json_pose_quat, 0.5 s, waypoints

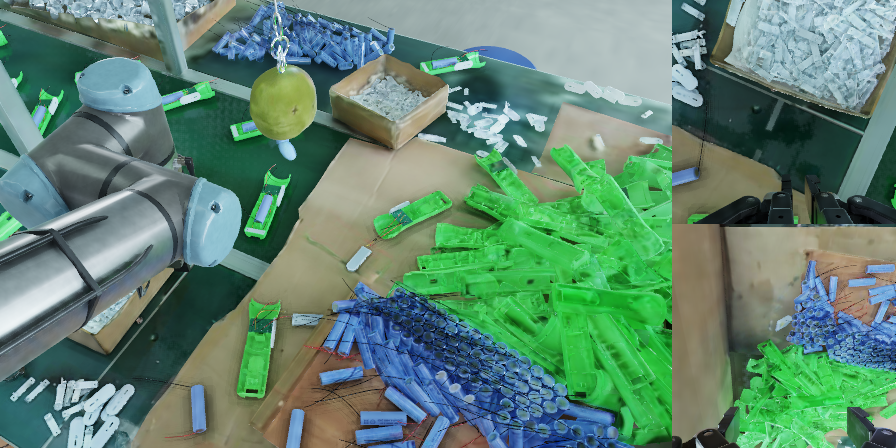R 369 -288 417, 48 -2 -88, -2 100 -3, 87. L 462 396 143, -1 0 -100, 92 40 0, 15. Camera 160 -10 773, 57 28 -77, 45 -89 0
{"right": {"position": [0.369, -0.288, 0.417], "rotation": [0.248, -0.011, 0.969, -0.013], "gripper": 0.087}, "left": {"position": [0.462, 0.396, 0.143], "rotation": [0.003, -0.548, -0.837, 0.001], "gripper": 0.015}}

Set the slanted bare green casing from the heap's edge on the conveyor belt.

{"left": {"position": [0.433, 0.216, 0.162], "rotation": [0.001, -0.509, -0.860, 0.000]}}
